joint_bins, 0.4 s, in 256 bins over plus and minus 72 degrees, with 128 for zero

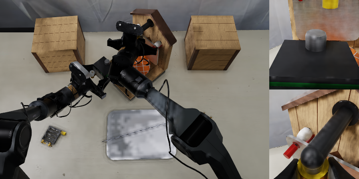R joints 45 134 -124 -58 61 79, 514 3 232, 87 -21 -45, -24 -97 0, 28. L joints -4 109 -45 50 -54 -23, 431 126 143, 70 -68 -24, -70 -71 -4, 64. Camera 4 6 852, 45 0 -89, 0 -100 -1

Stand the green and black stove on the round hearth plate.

128 128 128 128 128 128 52 123 132 126 125 127 129 140
